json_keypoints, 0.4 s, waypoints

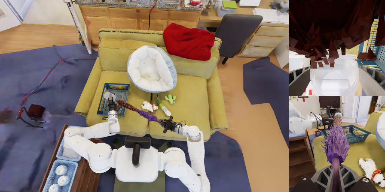R 332 -130 211, 40 85 -36, 91 -42 1, 5. L 546 290 205, 98 21 -2, -1 -2 -100, 64. Camera -109 -45 1403, 49 3 -87, 6 -100 0
{"right": {"points": [284.2, -231.3, 254.1, 320.5, -124.7, 210.9, 342.9, -135.1, 211.1]}, "left": {"points": [428.8, 265.0, 207.0, 545.7, 289.0, 163.0, 546.7, 290.7, 247.1]}}

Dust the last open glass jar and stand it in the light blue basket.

{"right": {"points": [303.2, -222.4, 238.4, 335.0, -114.7, 195.1, 353.6, -122.0, 195.1]}, "left": {"points": [399.2, 316.0, 238.2, 514.5, 335.2, 203.1, 516.7, 348.2, 244.7]}}
